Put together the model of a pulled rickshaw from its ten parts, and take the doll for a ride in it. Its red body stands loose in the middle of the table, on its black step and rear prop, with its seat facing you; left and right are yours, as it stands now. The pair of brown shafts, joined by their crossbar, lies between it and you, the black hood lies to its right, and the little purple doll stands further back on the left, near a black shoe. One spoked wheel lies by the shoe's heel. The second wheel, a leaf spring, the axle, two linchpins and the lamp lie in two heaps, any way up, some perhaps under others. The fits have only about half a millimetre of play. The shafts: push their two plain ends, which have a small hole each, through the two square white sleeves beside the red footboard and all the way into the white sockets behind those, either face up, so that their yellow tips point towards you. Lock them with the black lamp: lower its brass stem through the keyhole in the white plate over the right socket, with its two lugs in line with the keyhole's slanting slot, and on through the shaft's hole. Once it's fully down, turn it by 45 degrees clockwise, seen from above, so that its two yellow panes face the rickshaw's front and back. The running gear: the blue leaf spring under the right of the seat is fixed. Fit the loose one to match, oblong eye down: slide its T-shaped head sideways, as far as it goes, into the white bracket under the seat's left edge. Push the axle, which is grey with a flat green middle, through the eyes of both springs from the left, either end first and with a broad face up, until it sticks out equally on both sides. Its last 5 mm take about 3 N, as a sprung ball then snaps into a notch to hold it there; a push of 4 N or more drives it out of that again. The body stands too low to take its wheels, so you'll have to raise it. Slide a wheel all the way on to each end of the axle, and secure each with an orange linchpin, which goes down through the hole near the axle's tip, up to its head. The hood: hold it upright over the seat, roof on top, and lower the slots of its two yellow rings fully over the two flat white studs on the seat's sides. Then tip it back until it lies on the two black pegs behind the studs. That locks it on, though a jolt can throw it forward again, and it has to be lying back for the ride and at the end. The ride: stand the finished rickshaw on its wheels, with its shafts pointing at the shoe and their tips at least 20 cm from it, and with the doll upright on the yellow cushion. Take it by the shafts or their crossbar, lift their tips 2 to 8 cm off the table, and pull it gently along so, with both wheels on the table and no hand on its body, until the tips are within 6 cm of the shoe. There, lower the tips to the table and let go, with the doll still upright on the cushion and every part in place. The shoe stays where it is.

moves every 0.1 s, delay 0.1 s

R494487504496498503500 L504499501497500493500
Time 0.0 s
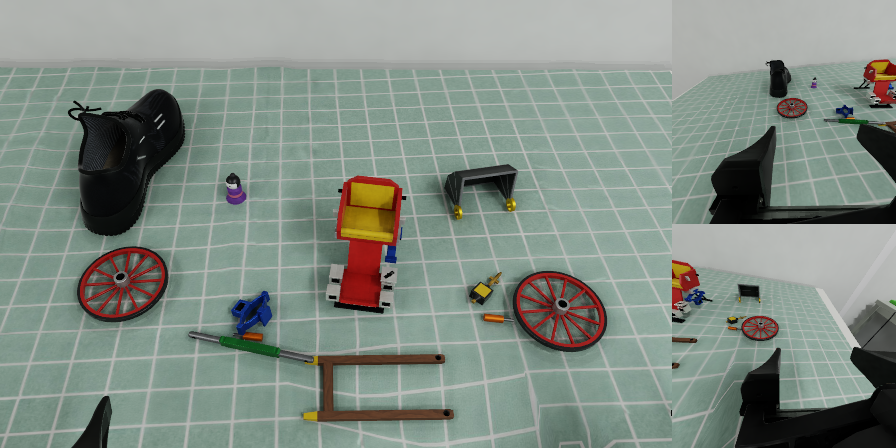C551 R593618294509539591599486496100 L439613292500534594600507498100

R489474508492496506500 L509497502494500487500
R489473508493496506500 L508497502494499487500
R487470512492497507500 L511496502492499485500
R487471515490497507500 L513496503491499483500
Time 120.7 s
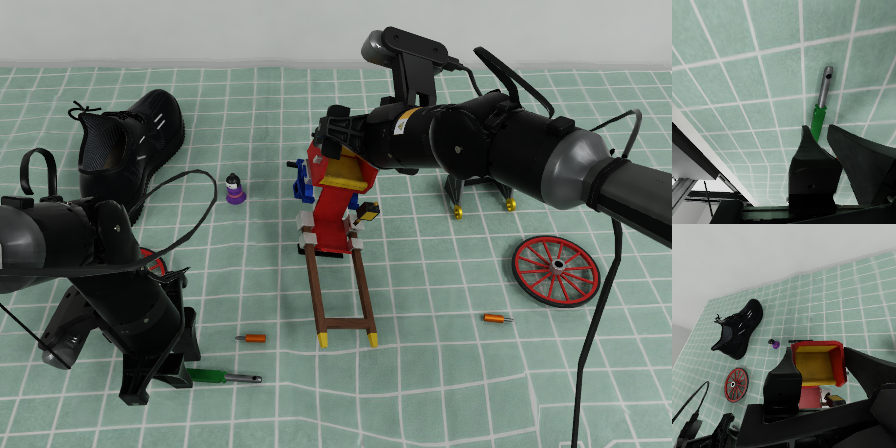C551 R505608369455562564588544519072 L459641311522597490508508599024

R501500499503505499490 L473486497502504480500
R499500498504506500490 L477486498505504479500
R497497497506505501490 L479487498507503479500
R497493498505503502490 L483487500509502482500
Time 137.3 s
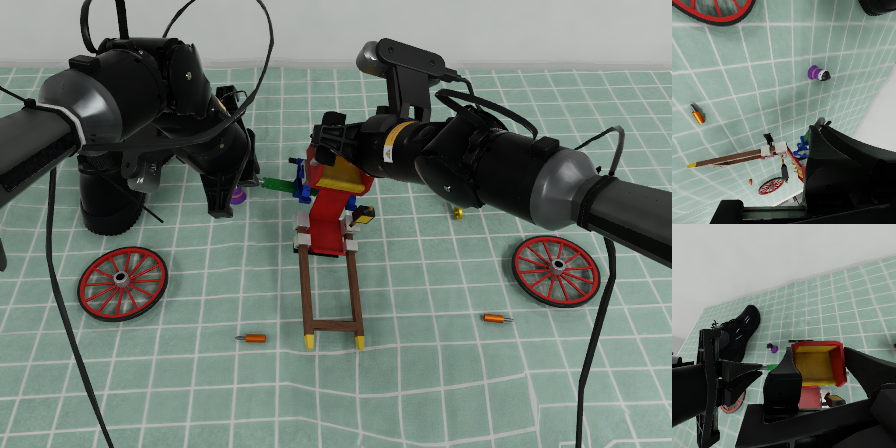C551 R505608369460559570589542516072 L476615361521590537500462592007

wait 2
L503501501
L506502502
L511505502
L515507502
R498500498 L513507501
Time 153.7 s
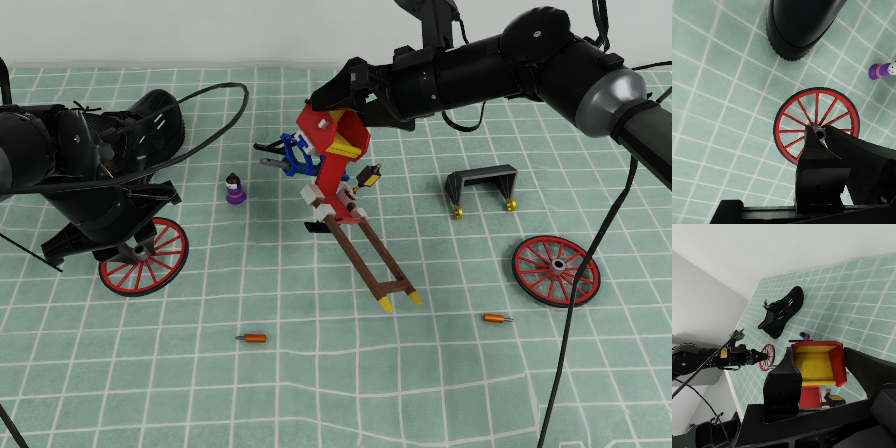C551 R502598372420551530559565547072 L445628343506597523586483549017

R501506499 L531464514516508489490
R501503499 L526467513514507490490
L528466511515508489490
L531464510516508489490
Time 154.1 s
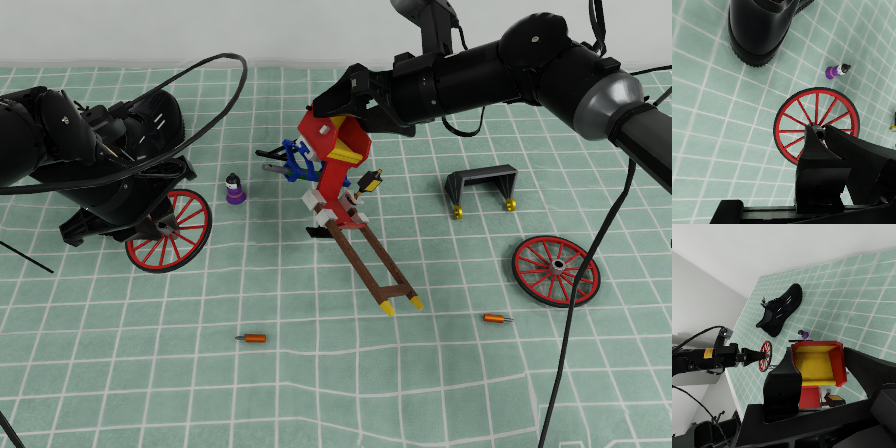C551 R502600372420552529560566546072 L453620347519592533586468540017

L526468508514507491490
L528467505515507490490
L531466503516507488490
L525472502513506490490
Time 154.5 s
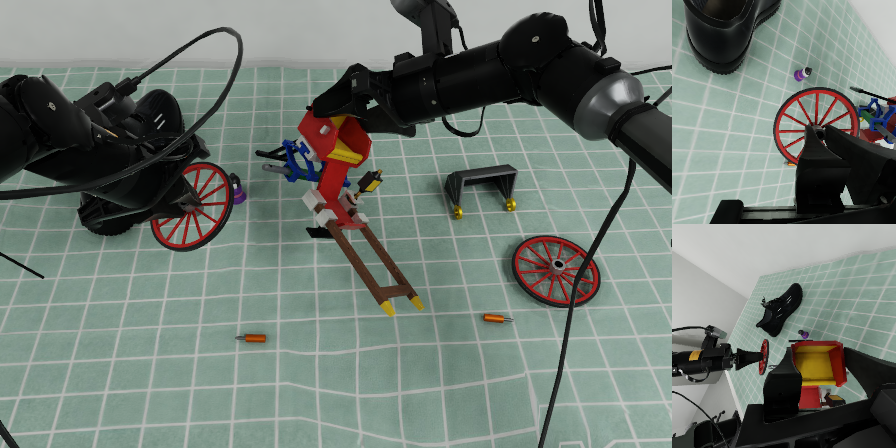C551 R502600372420552529560566546072 L461612349532585543584454528017

L525470502514505489490
L525470500515505489490
L522473500514504491490
L520473500514503492490
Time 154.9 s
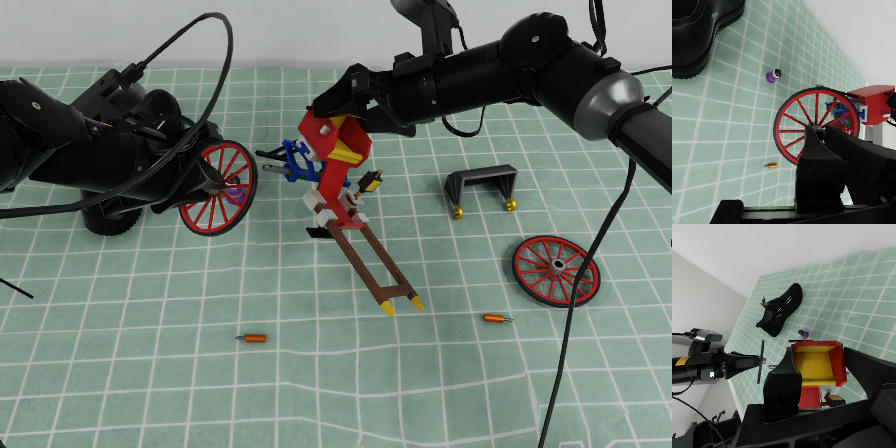C551 R502600372420552529560566546072 L468606349543576549580443518017

L517475500513502492490
L515477500512501493490
L513479501511501493490
L509483501508500496490
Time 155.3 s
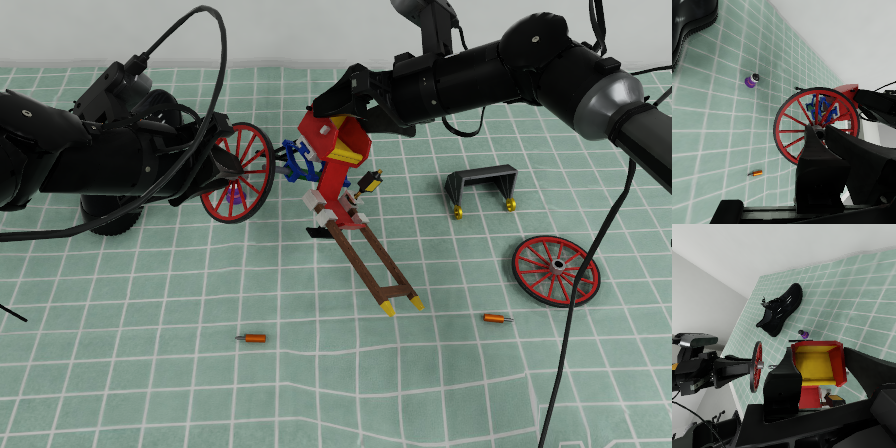C551 R502600372420552529560566546072 L475599349551565557575434508017

L507489502506500497490
L506494502505499499490
L506497503504499499490
L507499504503499499490
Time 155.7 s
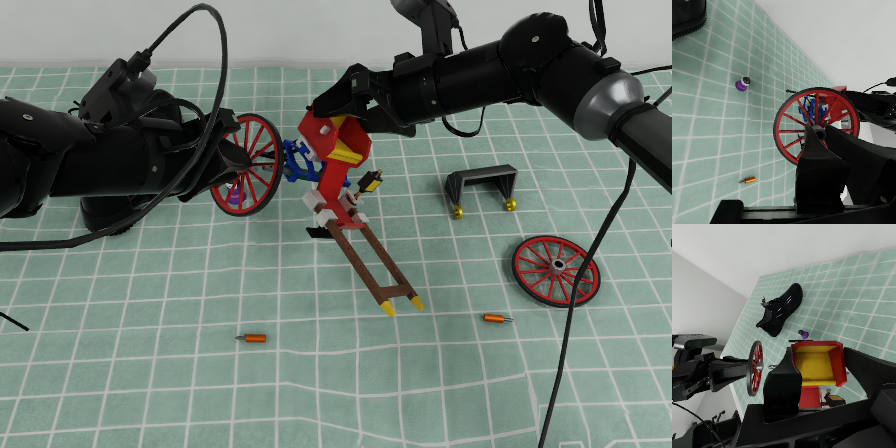C551 R502600372420552529560566546072 L477598350553560559573432504017

L507500504
L505501504
L503500503
L502498502
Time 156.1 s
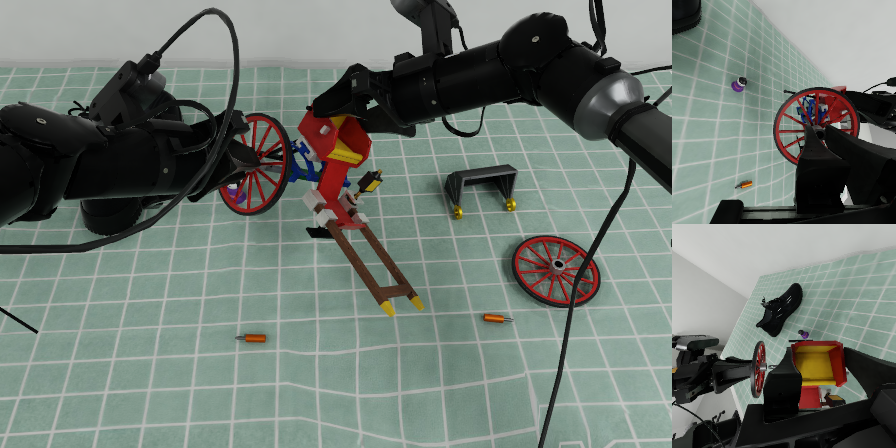C551 R502600372420552529560566546072 L479599351554560560572431504017

L501497502
L501497501
L501497501
L501498501
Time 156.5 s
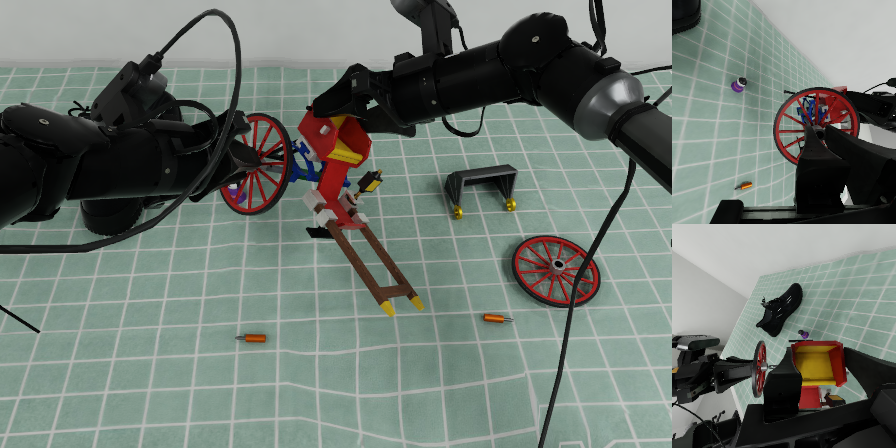C551 R502600372420552529560566546072 L479599351553559560572431504017

hold
hold
hold
hold
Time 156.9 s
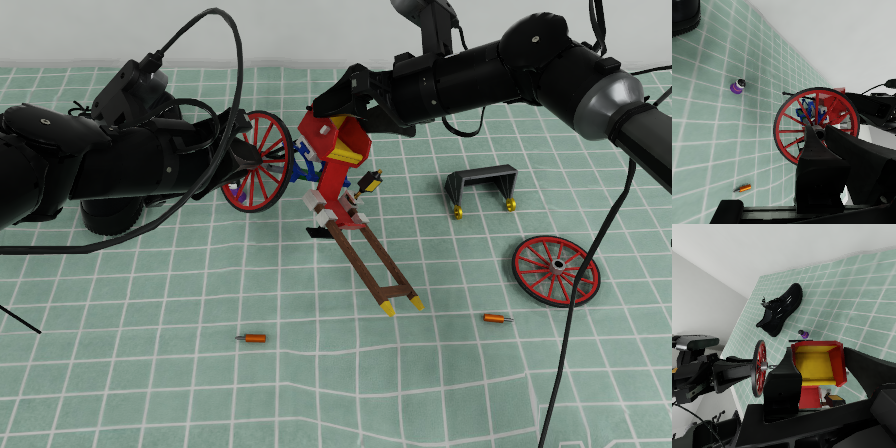C551 R502600372420552529560566546072 L479598351553559561572431503017

L500501499
L500503499
L500502499
hold
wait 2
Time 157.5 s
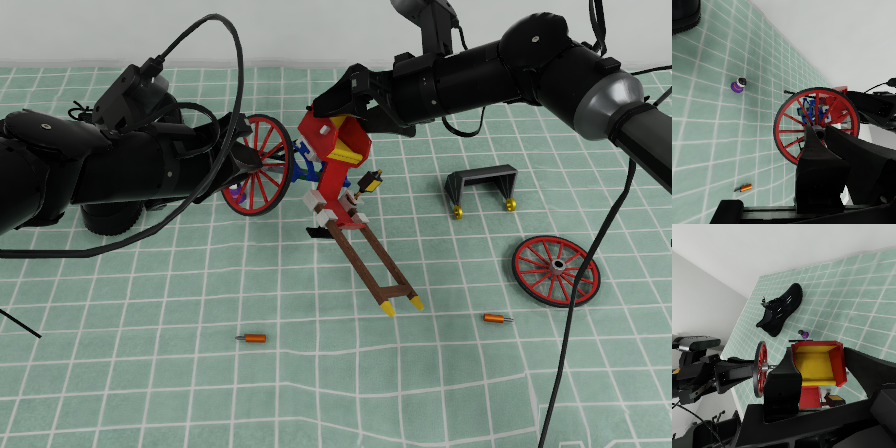C551 R502600372420552529560566546072 L479599351553559561572431503017

L502500501
L503501502
L504502503
L503503504
L502503504
